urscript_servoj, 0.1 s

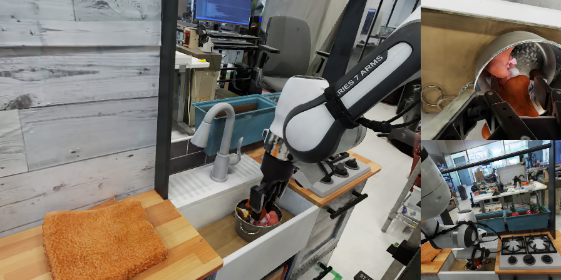R joints -24 78 17 -80 -27 154 -6, 631 -71 71, 0 10 -100, -18 98 10, 47. Camera 314 394 519, 69 -57 -44, -58 -80 13
servoj([-0.4254, 1.3601, 0.2914, -1.3992, -0.4674, 2.6832, -0.1126])
rq_move(121)

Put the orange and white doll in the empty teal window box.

servoj([-0.4182, 1.3684, 0.2863, -1.3858, -0.4695, 2.6838, -0.1099])
